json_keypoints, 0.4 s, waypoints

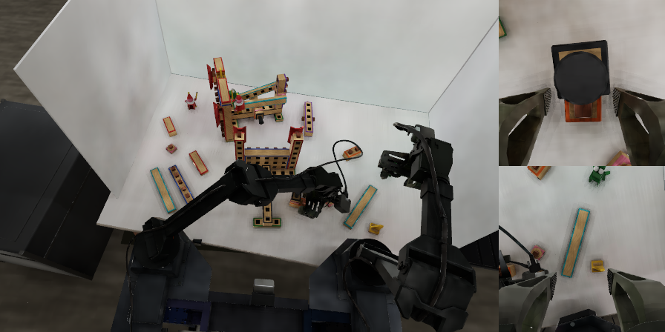R 217 -358 254, 19 -6 -98, -33 -94 0, 55. L 225 -138 18, 6 26 -96, 96 -26 -1, 62. Camera -197 31 996, 50 3 -87, 7 -100 1
{"right": {"points": [195.0, -350.3, 371.9, 229.6, -322.9, 254.3, 204.8, -393.3, 254.2]}, "left": {"points": [217.3, -168.6, 133.5, 264.2, -148.7, 17.4, 185.4, -127.1, 18.1]}}

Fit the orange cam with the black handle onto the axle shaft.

{"right": {"points": [196.2, -349.6, 371.5, 230.8, -321.7, 253.8, 205.4, -392.7, 253.7]}, "left": {"points": [220.7, -168.0, 135.6, 239.3, -140.2, 19.7, 216.5, -134.2, 19.9]}}
